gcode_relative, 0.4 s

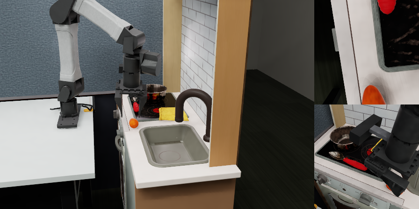R 218 -132 50, -4 16 -99, 100 -8 -5, 55. Camera 162 -1214 496, 12 93 -36, 99 -13 0

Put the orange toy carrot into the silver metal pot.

G91 G1 X0.7 Y7.2 Z-28.7 A-0.2 B0.0 C0.7 S53.5
